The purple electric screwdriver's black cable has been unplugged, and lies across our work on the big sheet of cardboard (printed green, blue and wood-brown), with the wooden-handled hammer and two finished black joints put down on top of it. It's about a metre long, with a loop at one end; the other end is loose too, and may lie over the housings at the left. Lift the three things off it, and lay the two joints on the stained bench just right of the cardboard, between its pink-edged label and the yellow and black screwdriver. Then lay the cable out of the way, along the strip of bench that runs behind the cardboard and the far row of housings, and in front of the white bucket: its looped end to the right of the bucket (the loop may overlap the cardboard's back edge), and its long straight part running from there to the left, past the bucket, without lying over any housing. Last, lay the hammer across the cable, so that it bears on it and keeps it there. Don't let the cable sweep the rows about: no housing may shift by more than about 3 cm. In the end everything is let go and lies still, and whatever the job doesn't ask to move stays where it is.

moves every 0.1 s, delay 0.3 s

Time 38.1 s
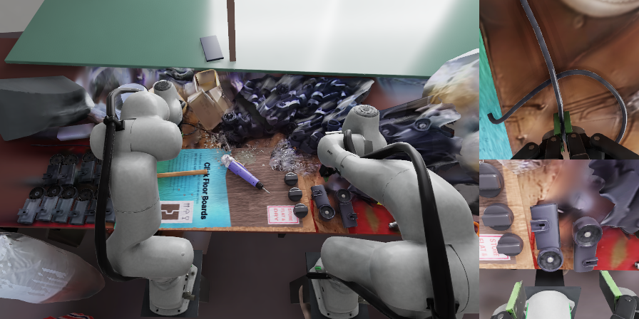C562 R586745357503599483598500517087e579625261 L420788435500600500493500600005e429650341

L501490488500505500495
L502492482500507500495
L503498481500508500495
L503508484500507500495
L501511487500505500495
L500507494500503500495
L500503499
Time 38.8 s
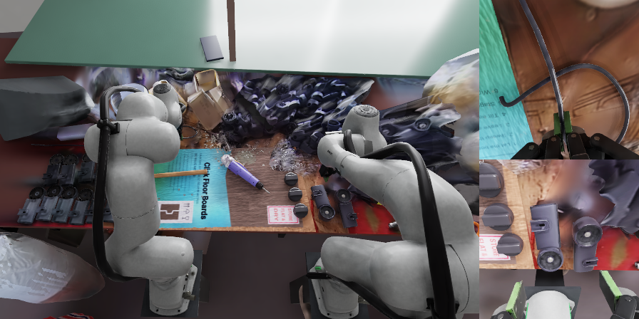C562 R586745357503599483598500517087e579625261 L421787428500600499504501600005e429647337

L500500502501501500517
L501501501500500500517
L500501500500500500516
L500500500500500500507
hold
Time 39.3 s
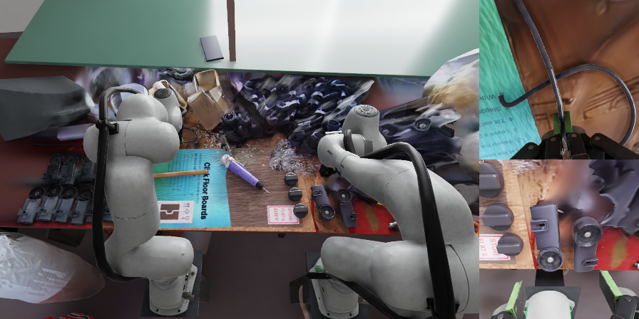C562 R586745357503599483598500517087e579625261 L421788426500600500506500600015e429647337

hold
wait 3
L500491500
L500481500
L499462493
L497451486
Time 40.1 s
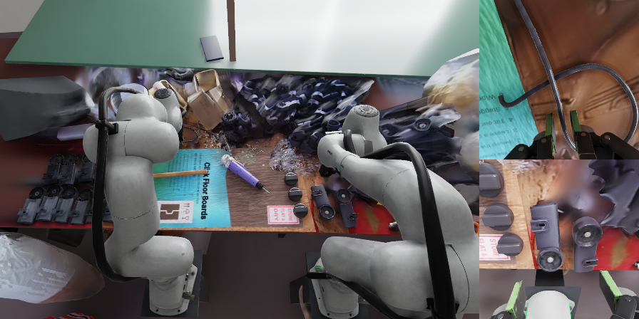C562 R586745357503599483598500517087e579625261 L421787427500600500506500600022e429644334

L492457463499497506507
L488471446499494512507
L487490434500493515512
L486495435501494514507
L484499439501494512511
